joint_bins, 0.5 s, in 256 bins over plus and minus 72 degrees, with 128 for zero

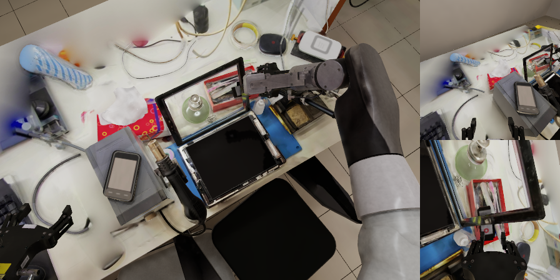R joints 73 52 -84 -34 20 -23 56, 592 -453 78, 46 35 -81, 89 -16 43, 36. L joints -107 50 104 -134 -135 14 62, 405 72 242, 66 -26 -71, -36 -93 0, 69. Camera 325 -200 756, 22 -11 -97, -32 -95 3

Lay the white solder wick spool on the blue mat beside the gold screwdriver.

131 130 128 124 127 128 130 128 128 128 128 128 128 128 128 255
